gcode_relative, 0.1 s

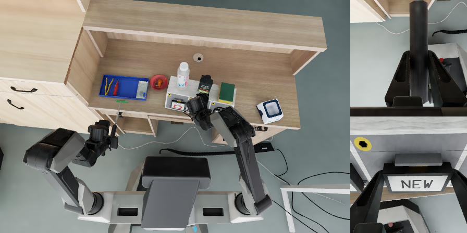R 438 -153 57, 62 -11 -78, -20 -98 -2, 76. L 268 273 105, 52 -6 -85, -10 -99 1, 20. Camera 54 -10 1018, 33 -1 -94, 0 -100 1

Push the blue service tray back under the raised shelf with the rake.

T1 G91 G1 X0.0 Y0.0 Z0.0 A0.0 B0.0 C0.0 S40.3
T2 G91 G1 X0.0 Y0.0 Z0.0 A0.0 B0.0 C0.0 S0.0
